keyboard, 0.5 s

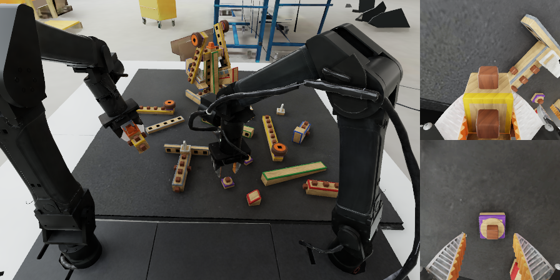R 55 496 454, -1 100 1, 95 1 32, 46. L -216 413 511, 30 95 1, 79 -25 56, 31. Camera 557, 0 64 77, 100 -1 0

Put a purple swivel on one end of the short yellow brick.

R> d1 f12 s2 x1 L> x12
